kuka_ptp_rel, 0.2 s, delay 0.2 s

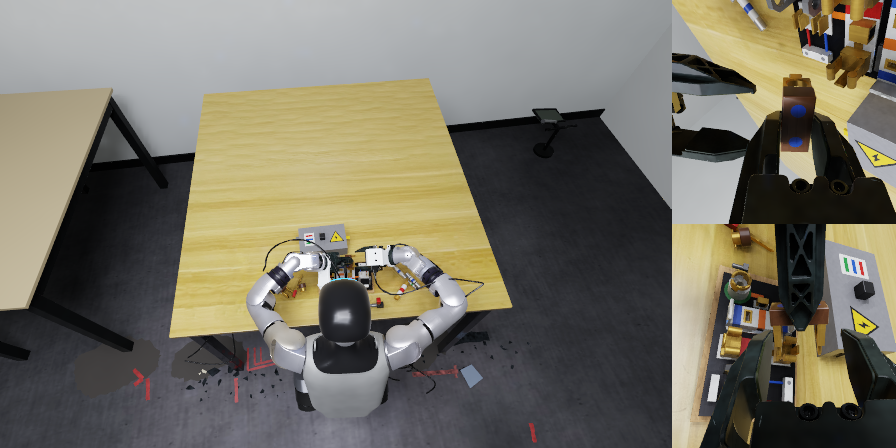R joints -79 -72 74 3 47 -12 42, 316 -57 139, 23 82 -53, 90 3 43, 45. L joints -75 46 -48 5 42 -41 -37, 321 -24 118, 33 -69 -64, 27 72 -64, 19. Camera -199 20 1181, 53 -1 -85, -3 -100 -1

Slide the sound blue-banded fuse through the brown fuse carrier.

R: PTP_REL {A1 5.06, A2 -4.39, A3 1.01, A4 -1.60, A5 4.36, A6 1.17, A7 -5.14}
R: GRIP(26.3)
L: PTP_REL {A1 -0.01, A2 0.04, A3 -0.01, A4 -0.03, A5 -0.06, A6 0.06, A7 -0.11}
L: GRIP(6.2)
